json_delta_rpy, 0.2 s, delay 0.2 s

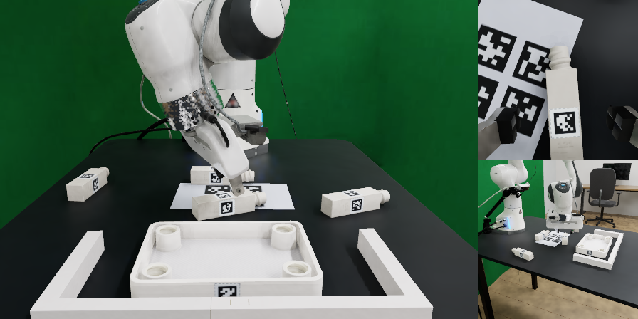R 370 -33 63, -11 40 -91, 96 29 1, 67. Camera 1016 -68 279, -96 8 -28, 8 100 1

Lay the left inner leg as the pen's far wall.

{"arm": {"position": {"x": -0.1, "y": 0.4, "z": 0.2}, "grip": 0.83}}
